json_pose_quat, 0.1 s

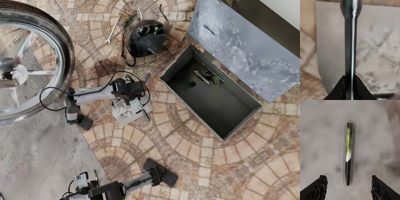R -262 -3 36, 15 25 -96, 75 -65 -5, 51. L 293 -2 59, -5 -7 -100, -86 51 1, 11. Camera 280 -428 1215, 4 30 -95, 49 -84 -24
{"right": {"position": [-0.262, -0.003, 0.036], "rotation": [0.083, -0.901, -0.407, -0.121], "gripper": 0.051}, "left": {"position": [0.293, -0.002, 0.059], "rotation": [0.039, 0.495, -0.868, 0.015], "gripper": 0.011}}

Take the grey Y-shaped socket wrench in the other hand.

{"right": {"rotation": [0.083, -0.901, -0.407, -0.122]}, "left": {"position": [0.296, 0.007, 0.097], "rotation": [0.028, 0.641, -0.766, 0.053], "gripper": 0.000}}
